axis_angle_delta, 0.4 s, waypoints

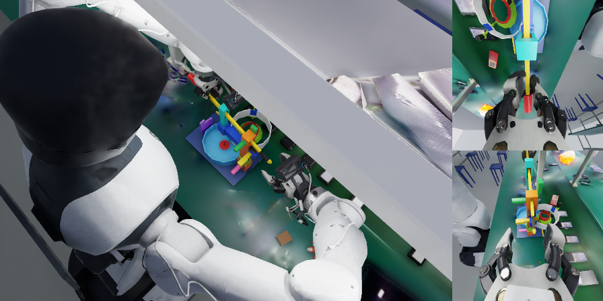R 340 -219 283, 7 94 -34, 100 -7 -1, 66. L 356 62 314, 0 -2 -100, -100 1 0, 8. Camera 54 -318 1131, 24 25 -94, 71 -70 0

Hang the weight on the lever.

right position: -4.9 -11.5 -8.4; rotation: -0.96 0.10 -0.27 19.5; gripper: 6.6
left position: 0.0 0.0 0.0; gripper: 0.0
